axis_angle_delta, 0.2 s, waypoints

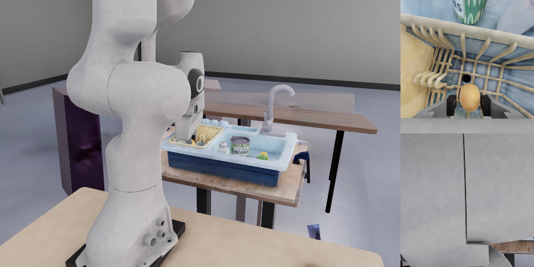R 377 42 70, -1 0 -100, -99 -16 1, 34. Camera -474 -352 467, 85 36 -37, 39 -92 -1

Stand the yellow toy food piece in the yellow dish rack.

position: -0.2 -0.8 6.6; rotation: -0.44 -0.84 -0.32 0.2; gripper: 3.6
